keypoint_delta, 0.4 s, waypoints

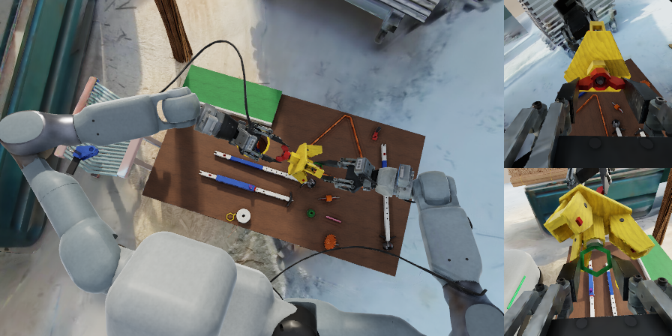R 189 995 240, -91 33 26, 30 6 95, 36. L 84 957 275, 88 36 -30, -44 40 -81, 47. Camera 1541, 0 97 24, 100 0 0

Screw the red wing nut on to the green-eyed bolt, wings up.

R500500500511502535490498466 L501500501518489541481511459
